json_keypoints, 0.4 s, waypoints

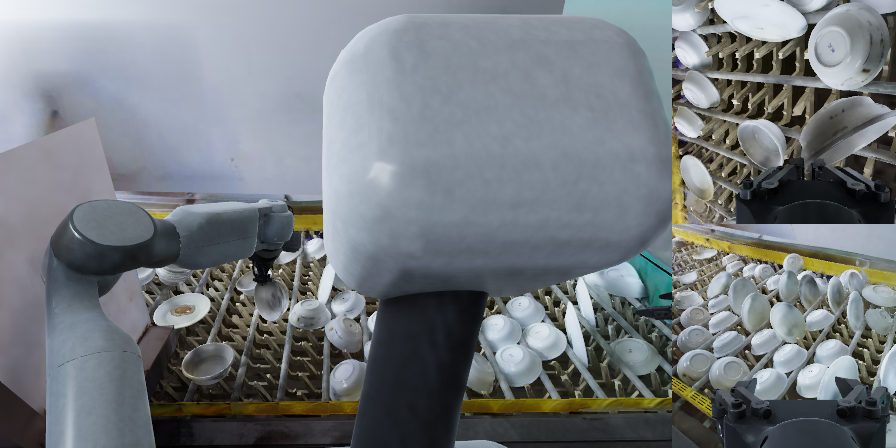R 412 -577 264, 71 38 -59, 48 -88 1, 89. L 722 189 130, 53 15 -84, -85 1 -53, 8. Camera -171 43 727, 90 -5 -43, -5 -100 0
{"right": {"points": [326.6, -622.3, 335.5, 385.4, -528.6, 263.8, 438.0, -624.6, 265.0]}, "left": {"points": [659.3, 171.2, 231.0, 710.3, 189.0, 122.9, 734.4, 188.7, 137.9]}}

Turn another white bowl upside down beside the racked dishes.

{"left": {"points": [625.4, 166.8, 224.8, 695.6, 184.9, 128.6, 707.4, 195.0, 141.2]}}
